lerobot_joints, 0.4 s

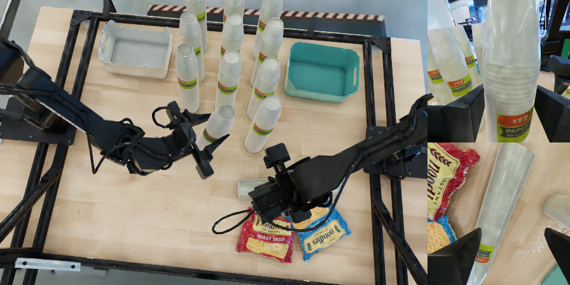R joints 30 106 79 -67 14 3, -121 -158 92, 25 7 -97, 86 44 25, 73. L joints -22 99 53 30 -57 -8, -37 5 204, 56 -81 -16, -83 -55 -10, 49. Camera -297 2 891, 31 1 -95, 9 -100 1
{"right_j1.pos": 29.5, "right_j2.pos": 105.5, "right_j3.pos": 78.7, "right_j4.pos": -66.6, "right_j5.pos": 14.1, "right_j6.pos": 3.4, "right_grip.pos": 91, "left_j1.pos": -22.3, "left_j2.pos": 98.9, "left_j3.pos": 52.7, "left_j4.pos": 29.9, "left_j5.pos": -56.9, "left_j6.pos": -8.2, "left_grip.pos": 61}

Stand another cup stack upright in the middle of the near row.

{"right_j1.pos": 27.3, "right_j2.pos": 105.8, "right_j3.pos": 77.9, "right_j4.pos": -64.1, "right_j5.pos": 5.5, "right_j6.pos": 20.3, "right_grip.pos": 92, "left_j1.pos": -18.1, "left_j2.pos": 106.8, "left_j3.pos": 50.2, "left_j4.pos": 57.4, "left_j5.pos": -61.4, "left_j6.pos": 0.1, "left_grip.pos": 9}
